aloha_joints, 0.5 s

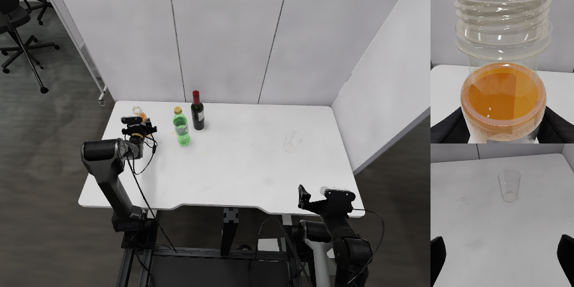R joints -4 0 -29 4 64 -1, 103 -299 250, 88 4 -47, 0 -100 -8, 99. L joints 8 105 -37 1 -45 0, 445 377 133, 93 14 -33, 15 -99 -1, 53. Camera -186 9 937, 55 3 -84, 5 -100 0
[0.139, 1.824, -0.643, 0.015, -0.791, -0.007, 0.54, -0.077, -0.004, -0.512, 0.075, 1.117, -0.022, 1.00]

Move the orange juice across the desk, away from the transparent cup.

[0.260, 2.130, -1.151, 0.009, -0.555, -0.018, 0.50, -0.077, -0.004, -0.512, 0.075, 1.117, -0.022, 1.00]
